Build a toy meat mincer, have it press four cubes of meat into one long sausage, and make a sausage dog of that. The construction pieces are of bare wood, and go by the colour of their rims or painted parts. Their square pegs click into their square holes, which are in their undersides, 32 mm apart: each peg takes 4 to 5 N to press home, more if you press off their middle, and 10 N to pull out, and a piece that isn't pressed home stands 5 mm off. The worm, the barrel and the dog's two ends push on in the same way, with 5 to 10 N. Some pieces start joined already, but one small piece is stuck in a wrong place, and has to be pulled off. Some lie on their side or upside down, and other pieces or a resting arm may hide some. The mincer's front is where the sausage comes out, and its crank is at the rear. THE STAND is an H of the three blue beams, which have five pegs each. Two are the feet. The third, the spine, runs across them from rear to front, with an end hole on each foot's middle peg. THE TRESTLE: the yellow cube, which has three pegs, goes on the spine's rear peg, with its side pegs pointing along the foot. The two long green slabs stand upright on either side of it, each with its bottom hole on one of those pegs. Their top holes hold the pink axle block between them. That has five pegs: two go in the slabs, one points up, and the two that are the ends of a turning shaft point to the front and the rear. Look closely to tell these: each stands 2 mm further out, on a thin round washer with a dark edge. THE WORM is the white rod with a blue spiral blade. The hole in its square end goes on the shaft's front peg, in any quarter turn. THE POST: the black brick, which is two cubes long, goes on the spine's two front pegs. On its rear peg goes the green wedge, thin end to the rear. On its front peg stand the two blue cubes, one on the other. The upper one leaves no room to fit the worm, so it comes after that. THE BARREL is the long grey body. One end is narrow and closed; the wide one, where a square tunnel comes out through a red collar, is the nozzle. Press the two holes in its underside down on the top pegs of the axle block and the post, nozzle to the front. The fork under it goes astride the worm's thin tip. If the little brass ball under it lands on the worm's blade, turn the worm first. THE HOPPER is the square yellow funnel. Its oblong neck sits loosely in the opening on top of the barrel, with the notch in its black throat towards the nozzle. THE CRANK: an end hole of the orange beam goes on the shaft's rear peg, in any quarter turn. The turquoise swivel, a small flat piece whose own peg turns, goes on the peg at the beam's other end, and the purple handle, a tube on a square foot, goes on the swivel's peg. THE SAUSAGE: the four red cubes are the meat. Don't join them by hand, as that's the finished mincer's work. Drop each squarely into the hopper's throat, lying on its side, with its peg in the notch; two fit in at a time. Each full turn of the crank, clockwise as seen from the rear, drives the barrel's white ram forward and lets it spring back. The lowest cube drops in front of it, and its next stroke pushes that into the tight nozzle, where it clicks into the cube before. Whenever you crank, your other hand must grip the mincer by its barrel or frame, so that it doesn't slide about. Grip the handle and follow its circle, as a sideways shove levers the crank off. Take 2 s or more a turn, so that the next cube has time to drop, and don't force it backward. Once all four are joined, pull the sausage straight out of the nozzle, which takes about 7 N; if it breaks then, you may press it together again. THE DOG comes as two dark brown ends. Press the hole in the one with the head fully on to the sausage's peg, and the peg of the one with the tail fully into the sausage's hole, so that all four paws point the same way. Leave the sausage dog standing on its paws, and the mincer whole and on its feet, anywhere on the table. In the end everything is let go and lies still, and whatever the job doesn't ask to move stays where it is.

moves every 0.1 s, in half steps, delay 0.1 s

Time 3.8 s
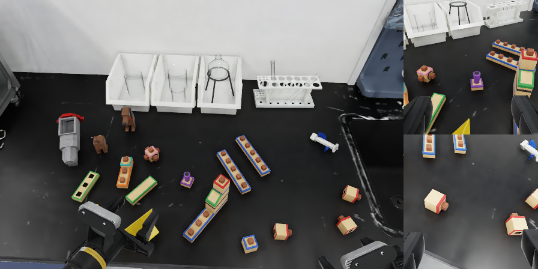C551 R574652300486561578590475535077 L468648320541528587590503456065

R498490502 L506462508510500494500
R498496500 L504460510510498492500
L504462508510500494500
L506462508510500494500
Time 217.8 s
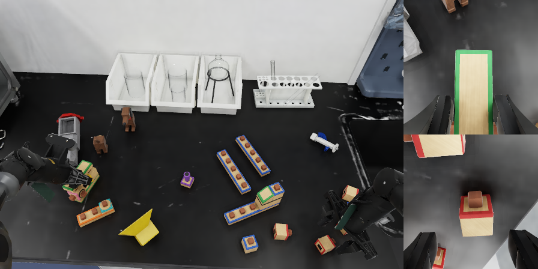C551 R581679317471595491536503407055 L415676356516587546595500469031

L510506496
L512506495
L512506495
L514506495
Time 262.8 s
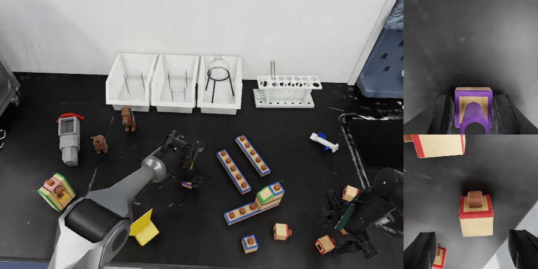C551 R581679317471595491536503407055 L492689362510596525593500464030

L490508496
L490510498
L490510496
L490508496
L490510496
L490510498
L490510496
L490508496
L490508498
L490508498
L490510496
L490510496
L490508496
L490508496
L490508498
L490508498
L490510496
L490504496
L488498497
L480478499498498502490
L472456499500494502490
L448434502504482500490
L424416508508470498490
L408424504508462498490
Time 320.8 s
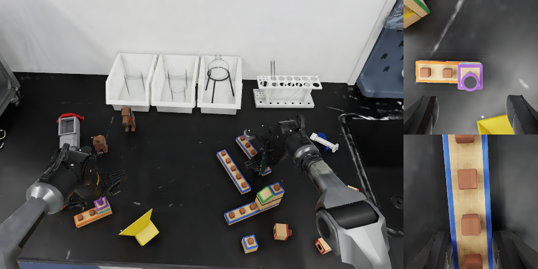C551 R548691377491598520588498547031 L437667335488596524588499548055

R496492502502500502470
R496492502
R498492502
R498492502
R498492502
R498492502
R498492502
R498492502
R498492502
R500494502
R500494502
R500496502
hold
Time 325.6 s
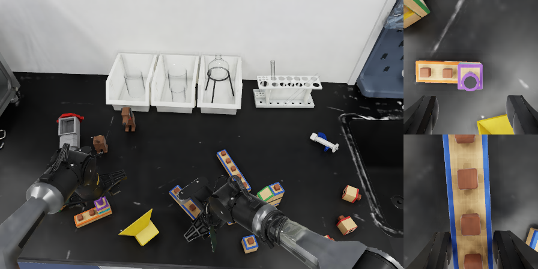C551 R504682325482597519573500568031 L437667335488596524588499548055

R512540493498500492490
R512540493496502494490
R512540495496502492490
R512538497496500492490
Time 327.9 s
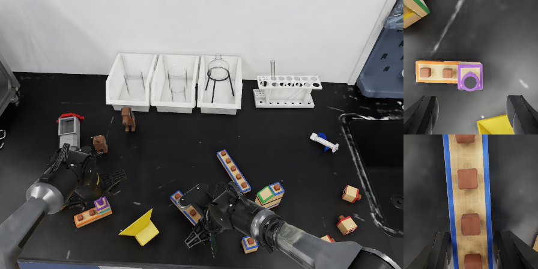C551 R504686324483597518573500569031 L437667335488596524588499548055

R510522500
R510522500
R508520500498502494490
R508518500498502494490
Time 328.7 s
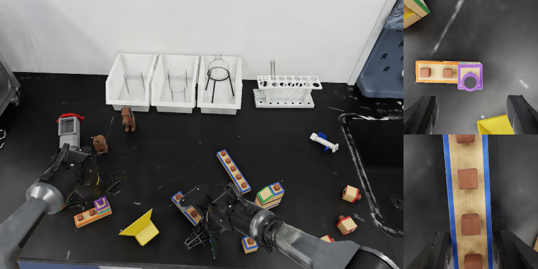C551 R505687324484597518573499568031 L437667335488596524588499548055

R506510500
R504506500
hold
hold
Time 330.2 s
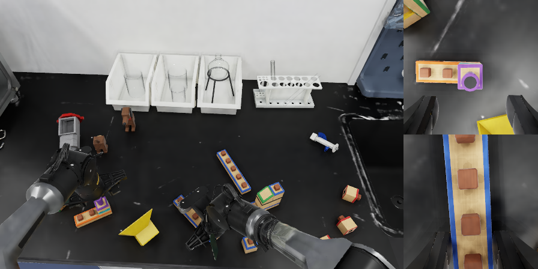C551 R506690324487598516573499568031 L437667335488596524588499548055

R502508498496500498490
R502508498
R502508496
R502508496
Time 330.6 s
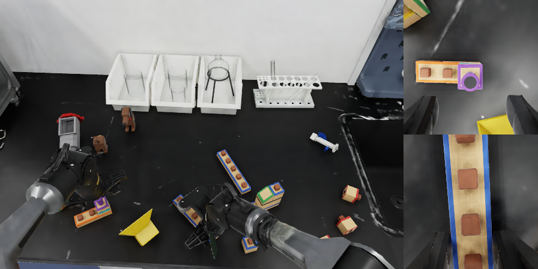C551 R505690324487598516573499568031 L437667335488596524588499548055

R504508496
R504508496
R504508494
R504508494
R504508496
R504508496
R504508494
R504508494
R504508496
R504506496
R504508496
R504508496
R504508496496500498526
R504508496496500498526
R504506496496500498521
R502502496
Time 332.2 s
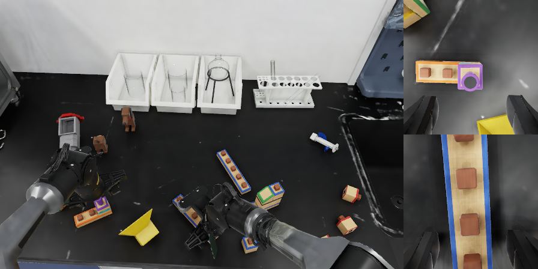C551 R506691324487598515573499568055 L437667335488596524588499548055

R504488492
R506476490
R508454492
R506430496500500502500
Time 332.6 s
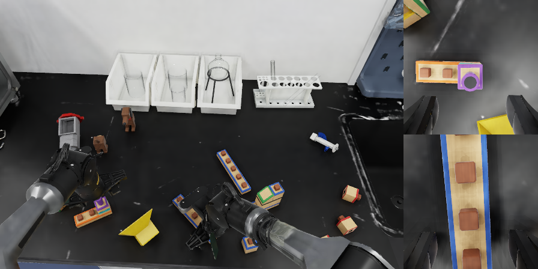C551 R507689323489598514573499568056 L437667335488596524588499548055

R507408514508502510505
R509394528513504513505
R520384549519508519510
R529378563523512521508
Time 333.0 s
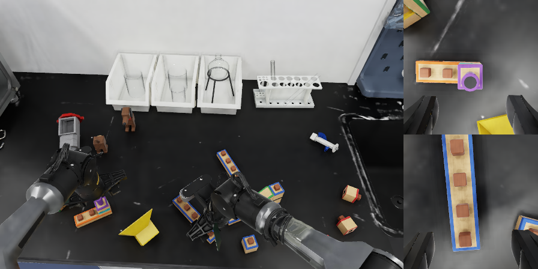C551 R508674328484597520575499566064 L437667335488596524588499548055

R551384568523516519516
R567392569523518519512
R575418555519516513519
R574438543514516509514
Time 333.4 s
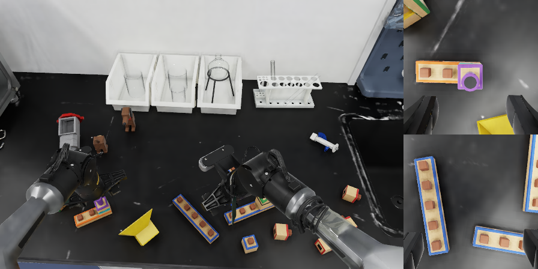C551 R518658339479592533582498557086 L437667335488596524588499548055

R572452535510514508507
R549470522506510506500
R555486511502510504500
R564498505500512502500
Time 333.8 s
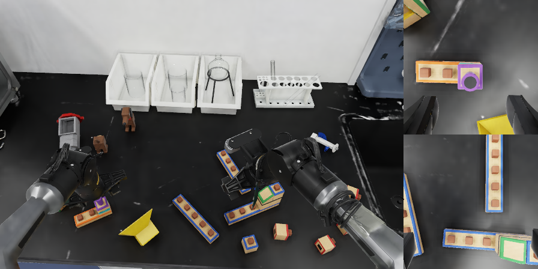C551 R529653343480590538586497551092 L437667335488596524588499548055

R576504504498514500500
R574518498496512500500
R564528491494510498500
R549534488492508498500
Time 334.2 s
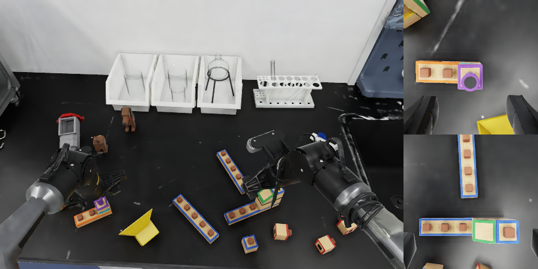C551 R543656342486592536590497544092 L437667335488596524588499548055

R536528492494506500500
R524524497496504502500
R516522497498504502500
R510520500
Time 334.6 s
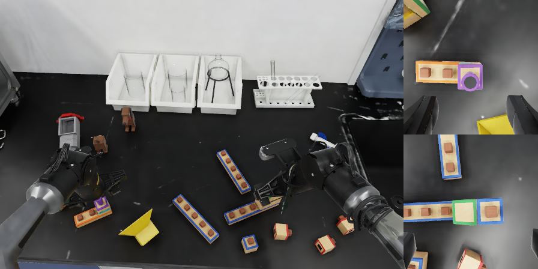C551 R549661340488594532591498541092 L437667335488596524588499548055

R506518500498502502500
R504516502
R504514502
R502514502498500502500
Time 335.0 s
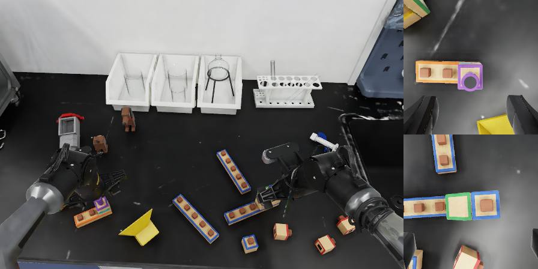C551 R550663339489595530592498540092 L437667335488596524588499548055

R500514504
R496516504
R496516504
R496514504
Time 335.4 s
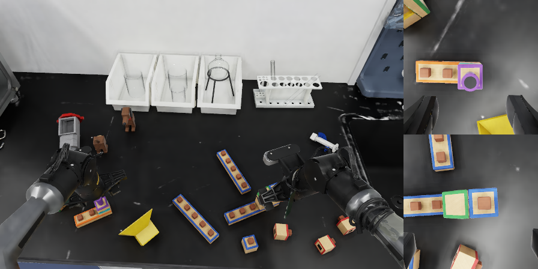C551 R551664339489595530592498540092 L437667335488596524588499548055

R496510506
R496510506
R494510504
R494510504
R494510506
R494510504
R494510504
R494510504
R494510504
R494510504
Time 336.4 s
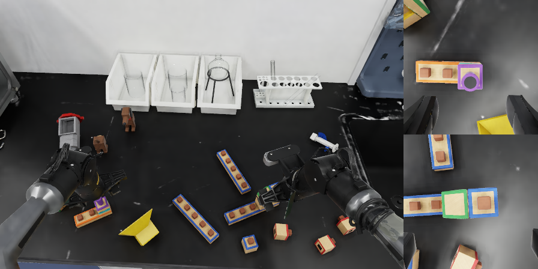C551 R551665339489595530592498540092 L437667335488596524588499548055

R496508504
R498504502
hold
hold
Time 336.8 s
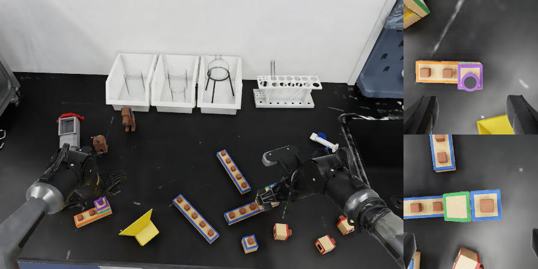C551 R550665339488595530592499540092 L437667335488596524588499548055

hold
R500504502
R500508504
R498516508
R496524510
R495530514
R495534514
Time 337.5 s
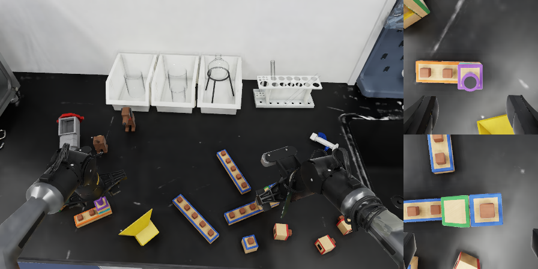C551 R550669341488595530592499540092 L437667335488596524588499548055

R493534514502500500500
R493534514
R493532514
R491530512504498500500
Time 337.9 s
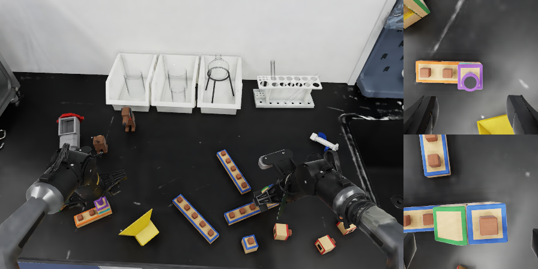C551 R550675343488595530592499539092 L437667335488596524588499548055

R490522510
R490516508
R492512506
R492512506
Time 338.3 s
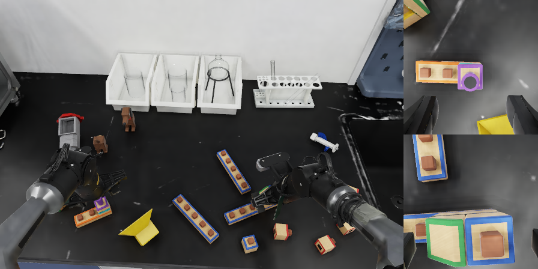C551 R549679345488594531592498539092 L437667335488596524588499548055

R492512506
R492512504
R492510504
R492504502502496500460
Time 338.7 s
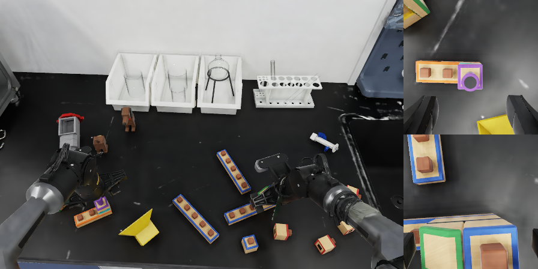C551 R549682346489594531592498539092 L437667335488596524588499548055

R492500500502496500460
R494496500502498500460
R494496500502498500460
R494496498502498500460
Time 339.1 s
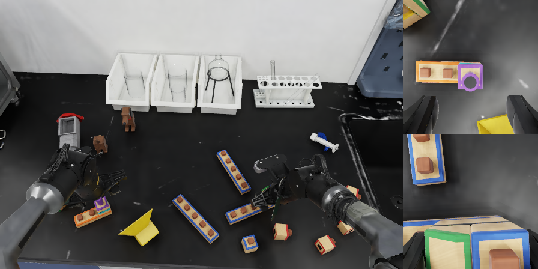C551 R549683346488594531592498540063 L437667335488596524588499548055

R494496498500498500460
R494496498
R494496498
R494496498
R496496500
R496496500
R496496500
R496496498
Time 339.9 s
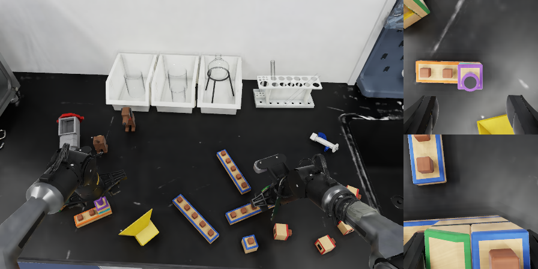C551 R548683346488594531591498541063 L437667335488596524588499548055

R496496500
R496496500
R496496500
R498496500
R498496500
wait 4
R500490500
R500484500
R496464506504500502490
R493442514508502504490
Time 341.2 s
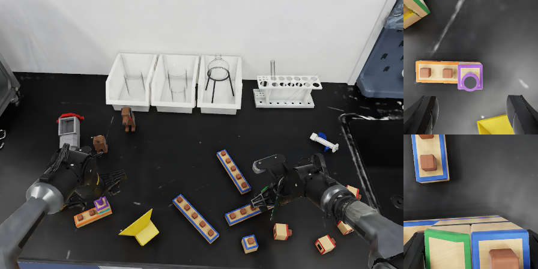C551 R548682345488595529591498541063 L437667335488596524588499548055

R482414533514500505490
R472394549520500507490
R463384564524500509490
R457382572524500509490
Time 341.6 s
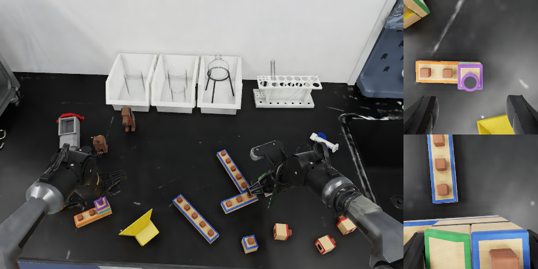C551 R543668352485592537591498542063 L437667335488596524588499548055

R453396574522500509490
R451412572518500507490
R449430566514500507490
R449440562510500506490
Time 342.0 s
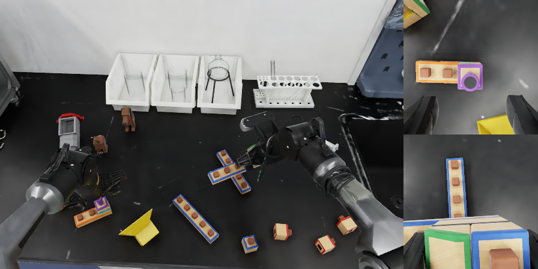C551 R534655365481588544590498543063 L437667335488596524588499548055

R451456554508500506490
R452466548506502504490
R460492534498502500490
R465514522492504498490
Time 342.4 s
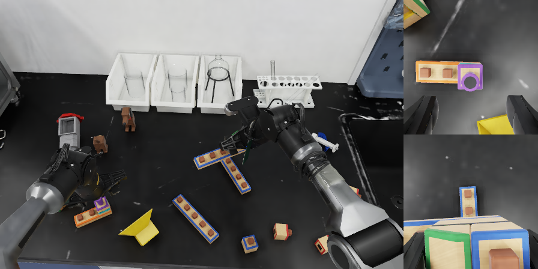C551 R525655373479588543590500544063 L437667335488596524588499548055

R475528511492504496490
R484526507496504498490
R490514506500504500490
R494494508
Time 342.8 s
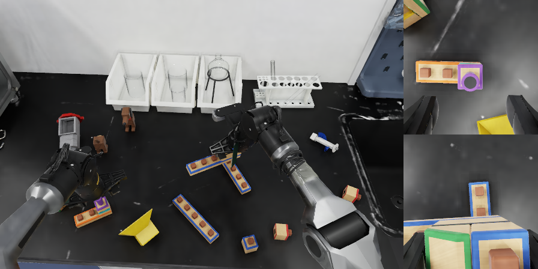C551 R521666373483592534590501544063 L437667335488596524588499548055

R500486508506504500490
R502482506506502500490
R504482504506502500490
R504480502
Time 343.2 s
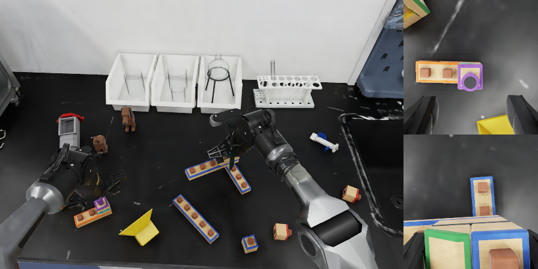C551 R520670373484593532590501544063 L437667335488596524588499548055

R504482502504502500490
R504480504
R504476504506502502490
R506476502506502502490
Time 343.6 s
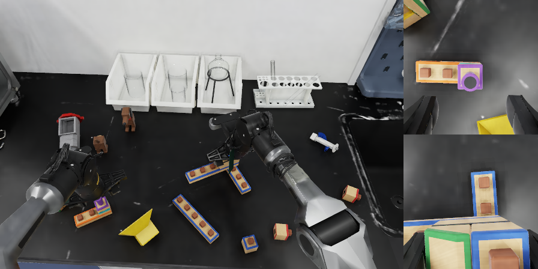C551 R520672372485594530590501544063 L437667335488596524588499548055

R506474502506502502490
R506470504506504502490
R504464508508504502490
R504464508508502504490
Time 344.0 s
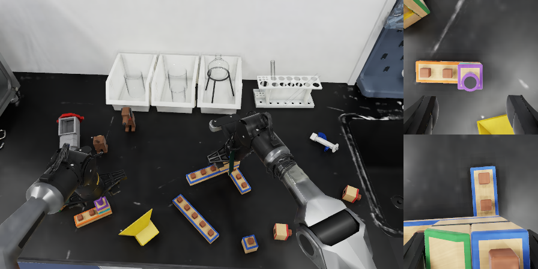C551 R520674371485595529590501543063 L437667335488596524588499548055

R504464506508502502490
R504464506510502502490
R504464506508502504490
R504464506508502502490
R504462506510502502490
R504462506510502504490
R504462506510502504490
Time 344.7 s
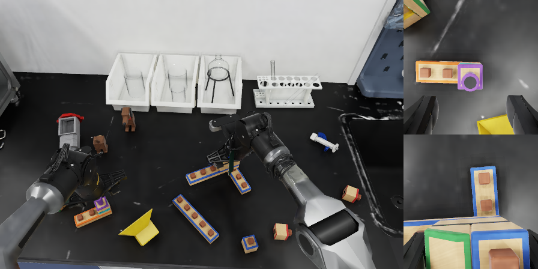C551 R521674371486595528590501543063 L437667335488596524588499548055

R504460508510502504490
R504456508510502504490
R502454508510502504490
R500500500500500500490
hold
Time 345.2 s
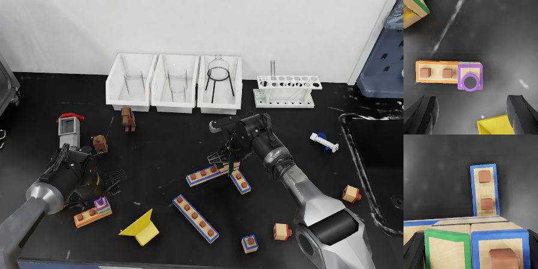C551 R521675371486595528590501543063 L437667335488596524588499548055

R500494500
R502488500
R502490500
R502490498
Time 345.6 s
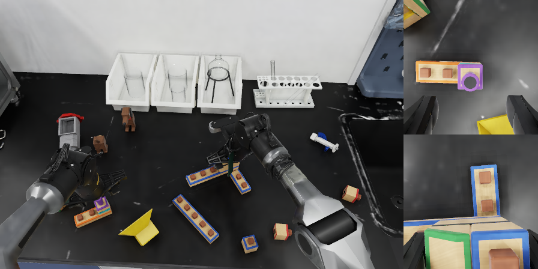C551 R520676371486595528590501543063 L437667335488596524588499548055

R506484496
R512476493502502498490
R514472493
R512472493
R512474493
R510474496
R510474496
R510472496
R510474496
R510474496
R510474496
R510474496
R510474496
R510474498
R510474498
R510474498
R510474498
R506466506508504502490
R501458514512504505490
R502456510512502503490
